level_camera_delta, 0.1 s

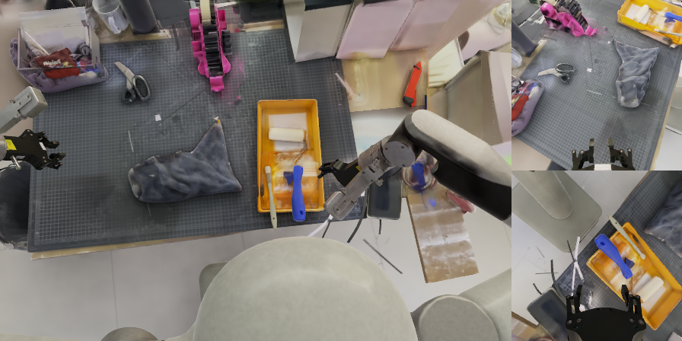R 184 926 213, -35 93 -10, -72 -20 67, 69. L -447 871 280, 36 90 24, 55 0 -84, 24. Camera 1066, 0 97 26, 100 0 0

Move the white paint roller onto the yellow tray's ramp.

R459508493497476502500 L500500500500500500501
